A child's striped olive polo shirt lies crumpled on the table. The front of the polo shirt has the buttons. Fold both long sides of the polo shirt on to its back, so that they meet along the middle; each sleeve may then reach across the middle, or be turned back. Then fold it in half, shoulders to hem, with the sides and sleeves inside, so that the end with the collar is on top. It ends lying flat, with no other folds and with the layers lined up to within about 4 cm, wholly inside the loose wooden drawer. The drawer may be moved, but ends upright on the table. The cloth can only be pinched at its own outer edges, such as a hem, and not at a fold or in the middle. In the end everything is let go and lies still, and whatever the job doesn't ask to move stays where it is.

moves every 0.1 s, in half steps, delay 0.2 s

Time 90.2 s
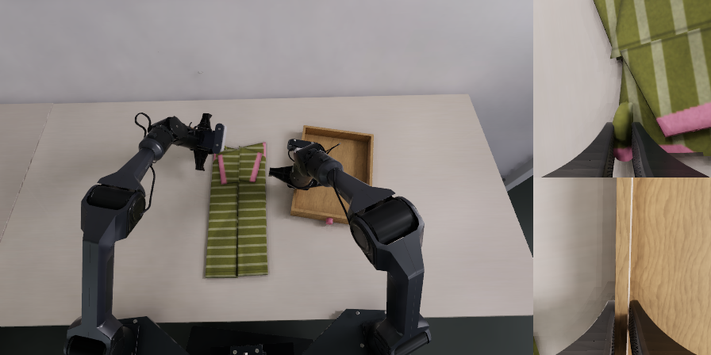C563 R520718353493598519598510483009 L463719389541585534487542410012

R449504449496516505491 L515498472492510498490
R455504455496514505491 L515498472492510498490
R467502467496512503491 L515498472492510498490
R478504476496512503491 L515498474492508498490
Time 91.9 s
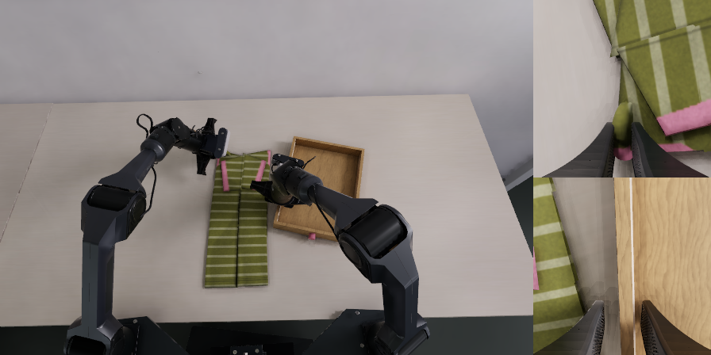C563 R508718343494598518596511473027 L466719384544586527482538409012

R495428511504490502500
R493454523504480500500
R493478534507468499500
R491488542509458500500
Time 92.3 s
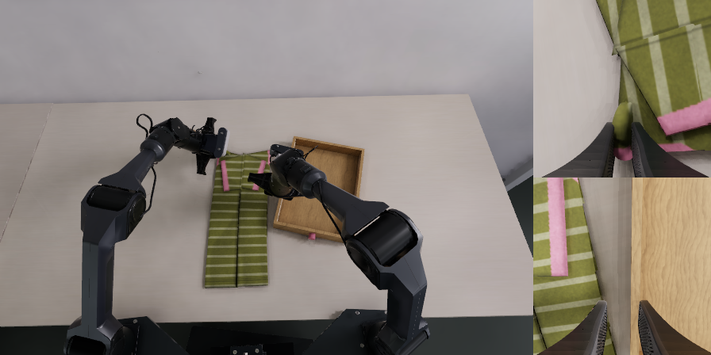C563 R507708344492598519597512477023 L465719384544586528482538409012

R491496542510454498500
R489498543510452498500
R486498544512452499500
R486496544513452500500
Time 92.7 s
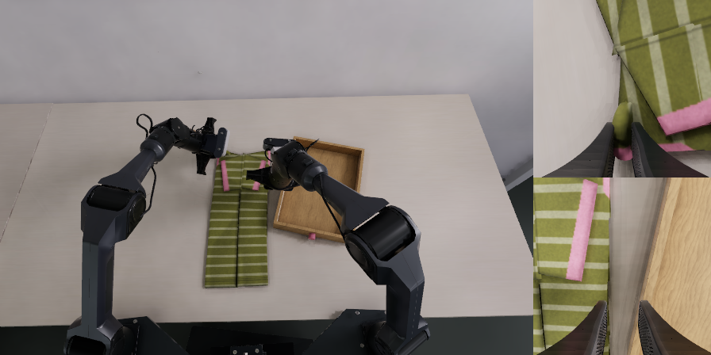C563 R506706349489597520599512499023 L465719384544586528482538409012

R489496543513452500500
R489496543515452500500
R489494543515452500500
R487494542515452500500
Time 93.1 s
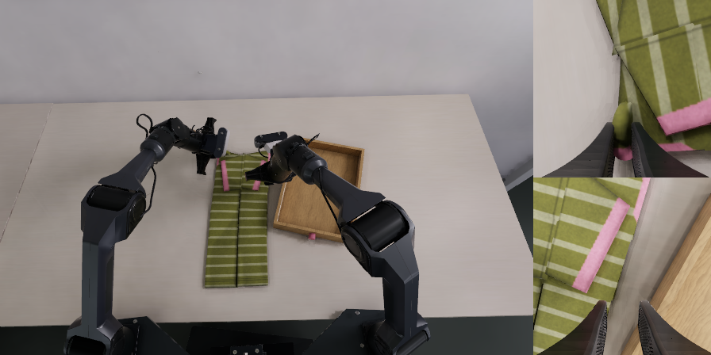C563 R503707354484596521596511526023 L465719384544586528482538409012

R487494542515452500500
R489494543515452500500
R489494541515452500500
R489494541518452500500
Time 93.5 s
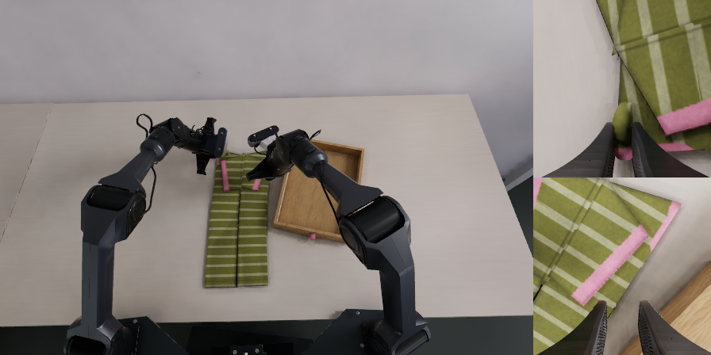C563 R501708359478595521586509551023 L465719384544586528482538409012

R490494540516454499500
R489494537516454499500
R491494538515454500500
R493496534515452500500
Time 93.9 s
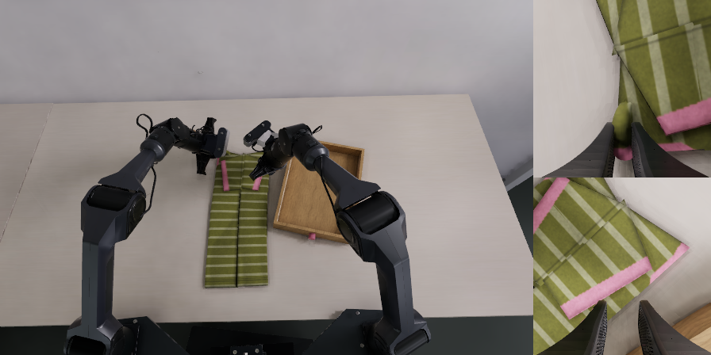C563 R499708365472593522570504572023 L465719384544586528482538409012

R491496533515452500500
R492496532518452500500
R491494533518454500500
R491494533517454501500
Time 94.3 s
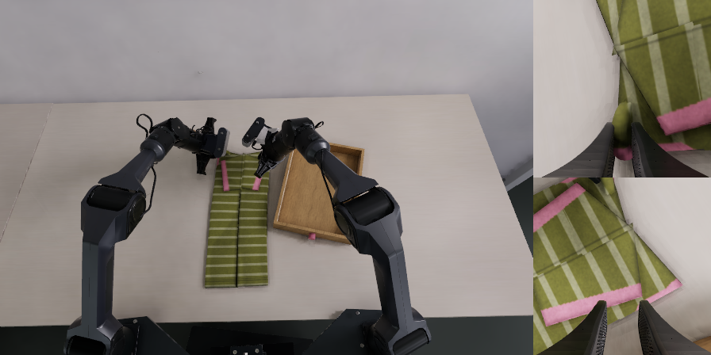C563 R497708370466591521549498587023 L465719384544586528482538409012

R491494533517454501500
R492494532519454502500
R493494530519454502500
R493494530519454502500
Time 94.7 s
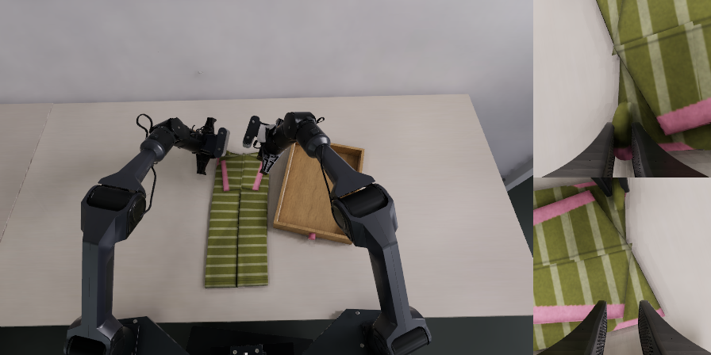C563 R495709375460589520525490596023 L465719384544586528482538409012

R494494528519458502500
R497494521514468502500
R497494516513474501500
R497494516512476503500
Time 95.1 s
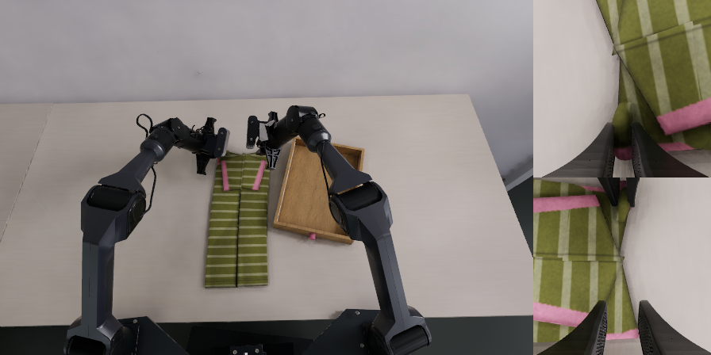C563 R494709380454587518502481598023 L465719384544586528482538409012

R496492518512474503500
R500492515510478502500
R500492513510480502500
R500494513510480502500
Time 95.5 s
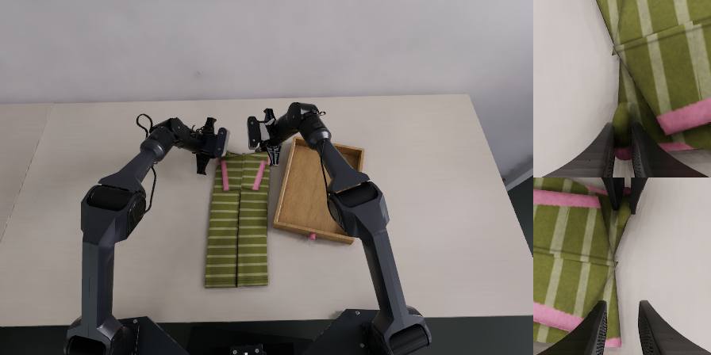C563 R492710383451585517490474596023 L465719384544586528482538409012

R500494509508484502500
R502492505504490502500
R504492502
R504492502
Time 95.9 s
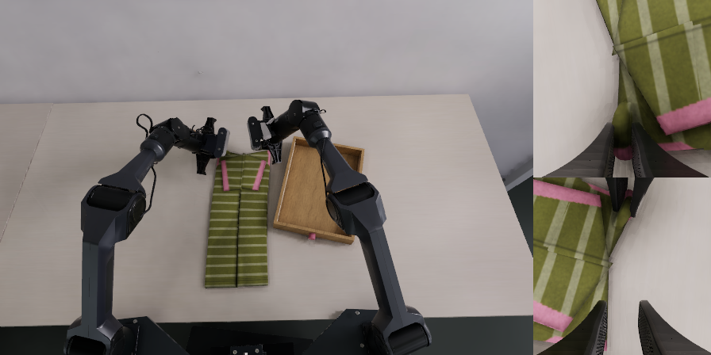C563 R492710384448584516481470593023 L465719384544586528482538409012

R504492502
R504492502
R504492502
R502496501
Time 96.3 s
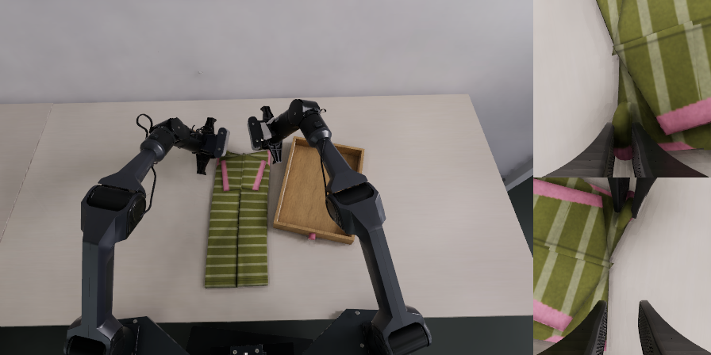C563 R492710384448584516480470593023 L465719384544586528482538409012

hold
hold
hold
R508514502500504491500
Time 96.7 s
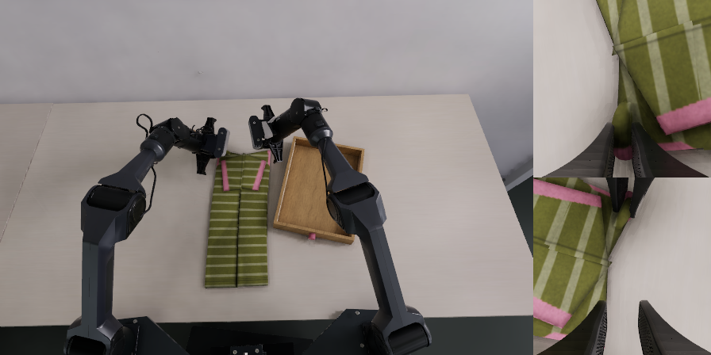C563 R492709385448584516480470593023 L465719384544586528482538409012

R515528500502508481500
R521542503501510474500
R521544503501510474500
R512536503503508479500
R509532504503506484500
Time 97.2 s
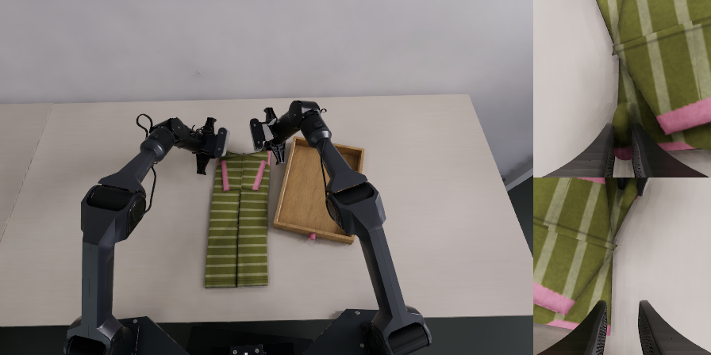C563 R496713385456588517480472594023 L465719384544586528482538409012

R507526503501506487500
R505524503500504491500
R503524504501504494500
R499522502
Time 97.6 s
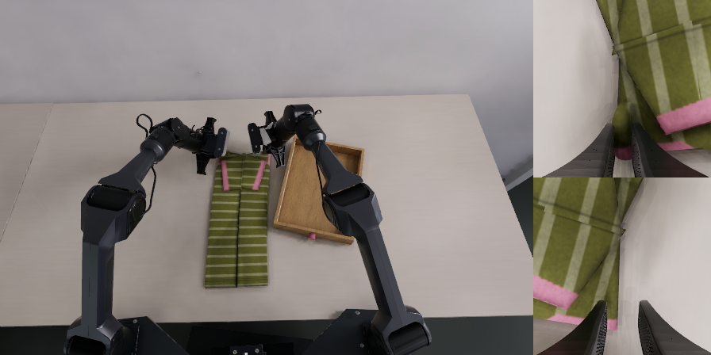C563 R497717385463591518480473594023 L465719384544586528482538409012

R499520502500502496500
R497524501
R499522497498502495477
R502522496498500495477
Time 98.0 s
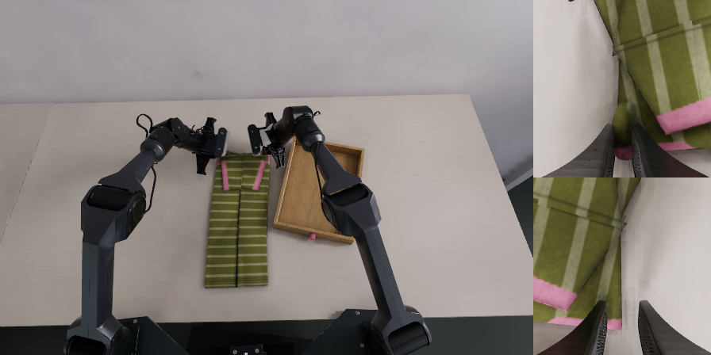C563 R498719386464591519480473594023 L465719384544586528482538409012

R503520495498500495488
R503520495497500496488
R503520495497500496488
R501520494
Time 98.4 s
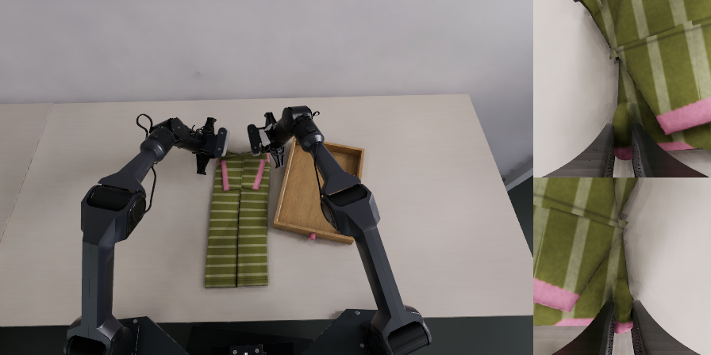C563 R497719386465591520481472594012 L465719384544586528482539410012

R501518494
R500518496
R500516496
R500514496
R500514496
R500514496
R500514496
R502504492499502497490 L499490497499498502490
R501494487 L499480493
R503470479501504494490 L498460486499494506490
R502448472502504492490 L497438483500492509490
R502414463506504492490 L498410475501490512490
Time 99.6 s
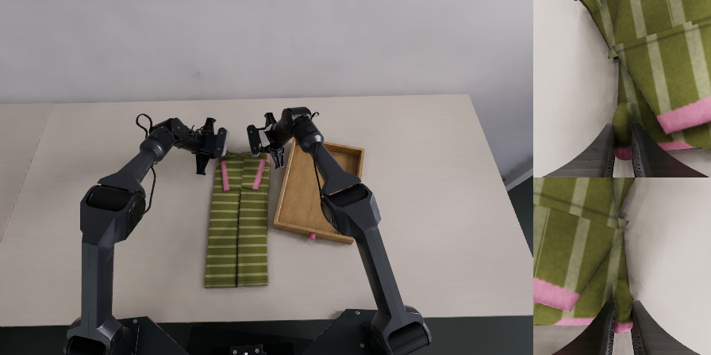C563 R498719386466592521482472594012 L465718383543586527483538409012

R501382461511506494490 L503392466503488512490
R501358456515508496490 L502380457503488512490
R500348458519508498490 L502376453505488513490
R500348453521508499490 L500374447507490510490
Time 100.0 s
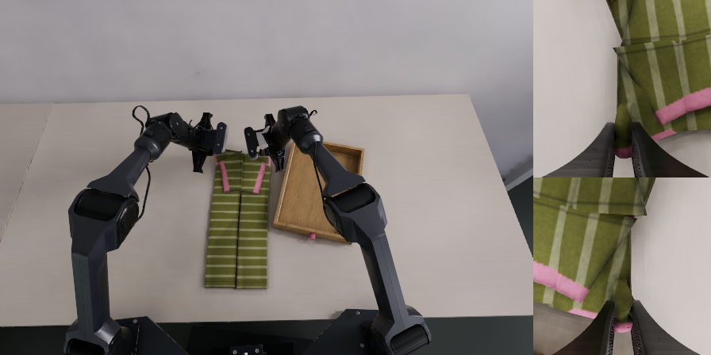C563 R499710378473594521481473595012 L464706379536589529485536408012

R502350448522508501490 L499374445507490508490
R504354444522506501490 L499374440508492506490
R505356443522504504490 L499372440511492505490
R506356441525504503490 L500372438514494504490
